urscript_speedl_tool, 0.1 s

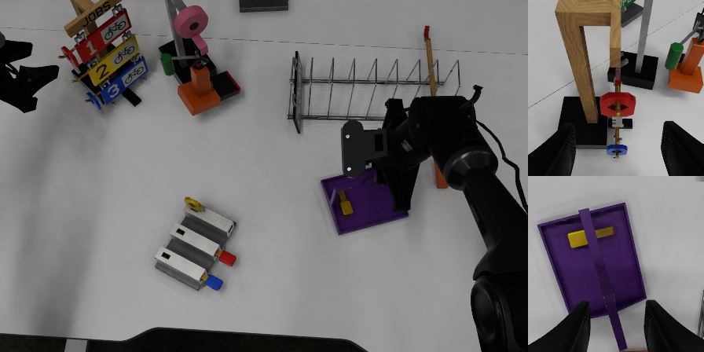R 182 814 370, -12 98 17, -1 -17 98, 35. L -339 721 501, 56 55 62, 74 1 -68, 55. Camera 954, 0 92 40, 100 0 0

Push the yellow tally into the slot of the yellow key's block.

speedl(in_tool([-0.004, -0.026, -0.001, -0.31, 0.07, 0.63]), a=5) # right
rq_move(164) # right
speedl(in_tool([0.000, 0.000, 0.000, 0.00, 0.00, 0.00]), a=5) # left
rq_move(111) # left
